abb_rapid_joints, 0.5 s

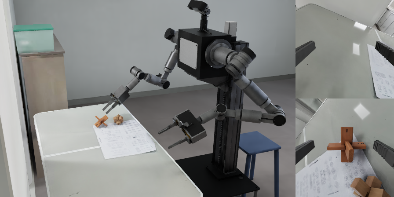R joints 116 -88 -109 -93 0 67 59, 536 -193 94, 78 10 -62, -35 -75 -56, 92. L joints -46 -69 115 -141 52 39 -74, 389 389 151, 93 -2 -37, 11 -94 33, 92. Camera 950 1674 864, -32 -88 -34, -94 35 0
T_ROB_R: MoveAbsJ [116.4,-87.5,-108.6,-93.2,0.2,66.7,58.9], vmax, fine, tool0;
T_ROB_R: g_MoveTo 92.0;
T_ROB_L: MoveAbsJ [-46.2,-69.4,114.8,-140.6,51.5,38.7,-74.2], vmax, fine, tool0;
T_ROB_L: g_MoveTo 92.0;

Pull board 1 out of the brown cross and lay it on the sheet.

T_ROB_R: MoveAbsJ [117.3,-87.5,-108.6,-89.5,0.0,63.7,59.4], vmax, fine, tool0;
T_ROB_R: g_MoveTo 43.5;
T_ROB_L: MoveAbsJ [-57.1,-59.0,121.8,-142.7,41.0,53.2,-66.5], vmax, fine, tool0;
T_ROB_L: g_MoveTo 43.5;
